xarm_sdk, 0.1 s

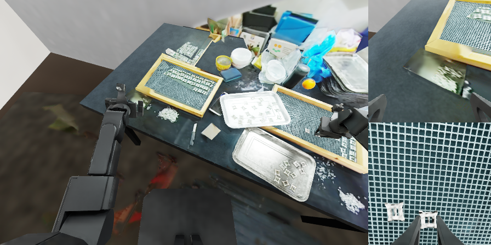R 490 -596 23, 10 -10 -99, -41 -91 6, 19. L 613 273 97, 85 8 -52, 1 -99 -14, 99. Base. Camera 220 24 602, 49 0 -87, 0 -100 0
right.set_servo_cartesian([490.4, -595.9, 22.8, 176.8, -7.4, -23.8])
right.set_gripper_position(158)
left.set_servo_cartesian([613.4, 273.0, 96.6, -165.1, -57.3, -12.4])
left.set_gripper_position(841)
base.move(0.0, 0.0, 0.0)

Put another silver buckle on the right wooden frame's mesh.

right.set_servo_cartesian([490.3, -596.3, 18.6, 176.8, -7.4, -23.9])
right.set_gripper_position(40)
left.set_servo_cartesian([613.4, 273.0, 96.6, -165.0, -57.4, -12.4])
left.set_gripper_position(840)
